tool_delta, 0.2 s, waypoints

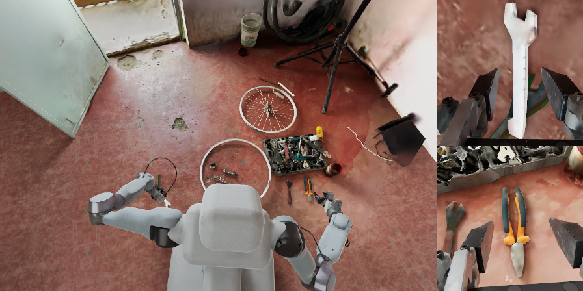R 667 1404 273, 4 73 68, 100 0 -6, 58. L -392 1521 256, 12 98 -14, -75 0 -66, 42. Camera 1557, 0 92 40, 100 0 0

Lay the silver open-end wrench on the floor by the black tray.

R500500500502500500500 L500501506501499499499
